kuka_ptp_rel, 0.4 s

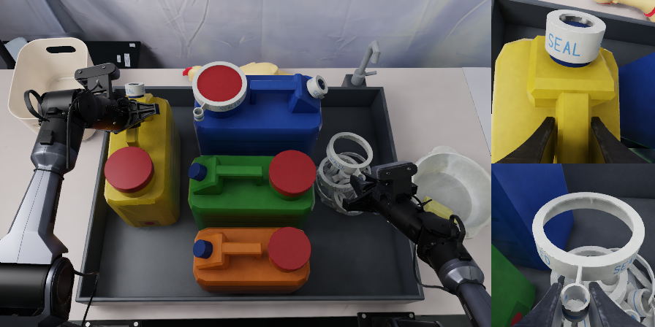R joints -5 71 -26 -90 -23 84, 311 -240 167, 75 31 -59, 26 -95 -17, 19. L joints -2 99 -88 -11 58 -5, 431 240 241, 47 -16 -87, 4 -98 20, 24. Camera 2 23 920, 42 -2 -91, -2 -100 1

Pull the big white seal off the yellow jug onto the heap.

R: PTP_REL {A1 0.08, A2 3.87, A3 1.00, A4 3.13, A5 -0.33, A6 -4.90}
R: GRIP(0.0)
L: GRIP(0.0)
